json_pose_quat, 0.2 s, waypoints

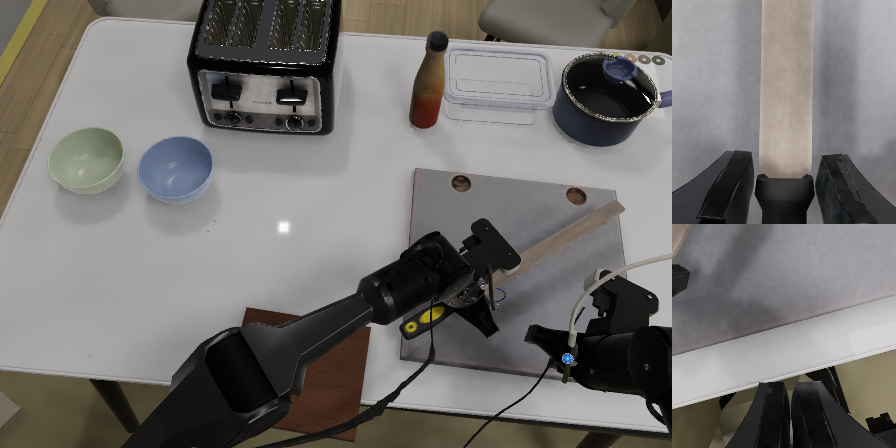R 218 -274 165, 25 9 -96, -34 -93 -17, 0. L 342 -177 77, 22 -35 -91, -84 -54 1, 29. Camera 6 3 866, 49 3 -87, 6 -100 0
{"right": {"position": [0.218, -0.274, 0.165], "rotation": [0.066, -0.974, 0.182, -0.115], "gripper": 0.000}, "left": {"position": [0.342, -0.177, 0.077], "rotation": [0.105, 0.859, -0.466, 0.186], "gripper": 0.029}}

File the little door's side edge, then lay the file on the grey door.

{"right": {"position": [0.218, -0.274, 0.163], "rotation": [0.065, -0.975, 0.183, -0.112]}, "left": {"position": [0.346, -0.176, 0.047], "rotation": [0.106, 0.858, -0.465, 0.189], "gripper": 0.000}}
